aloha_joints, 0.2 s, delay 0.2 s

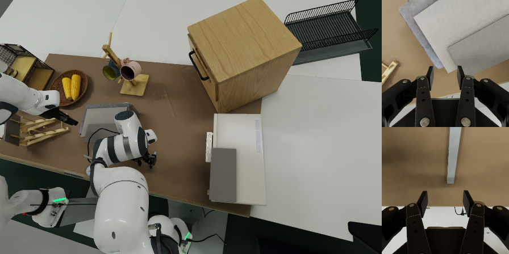R joints 83 -17 -60 -142 -3 111 30, 302 -208 54, -41 0 -91, 0 -100 0, 59. L joints -57 -12 21 -120 6 107 -16, 425 144 221, 0 2 -100, -32 -95 -2, 42. Camera 255 -583 921, 30 20 -93, 20 -97 -15
[-0.991, -0.216, 0.372, -2.088, 0.097, 1.864, -0.280, 0.48, 1.451, -0.299, -1.045, -2.481, -0.044, 1.939, 0.522, 0.67]

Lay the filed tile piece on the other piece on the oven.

[-0.945, -0.325, 0.389, -2.158, 0.147, 1.799, -0.330, 0.48, 1.374, -0.495, -0.828, -2.496, -0.256, 1.937, 0.641, 0.67]
